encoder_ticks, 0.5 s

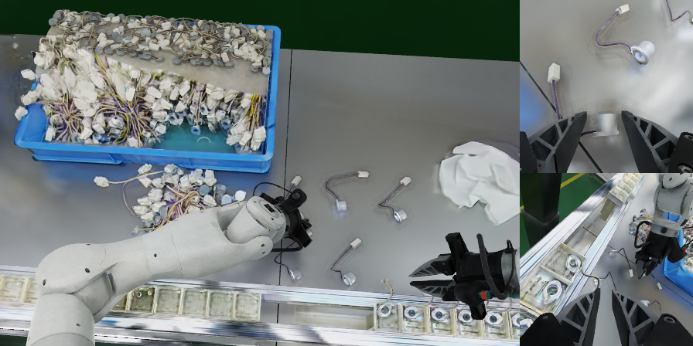R joints -140 -14 142 -105 32 -32 83, 294 -305 203, 5 69 -72, 81 39 43, 12. L joints 34 -70 -7 -88 -84 43 35, 461 -93 23, 42 -39 -82, -68 -73 0, 39. Camera 95 -32 1041, 42 3 -91, 7 -100 0
451,1886,3659,849,2410,1683,2997,12,2437,1253,1968,1046,1091,2536,2443,39

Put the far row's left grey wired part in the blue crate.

451,1886,3659,849,2410,1683,2997,12,2418,1244,1996,1067,1082,2518,2426,10
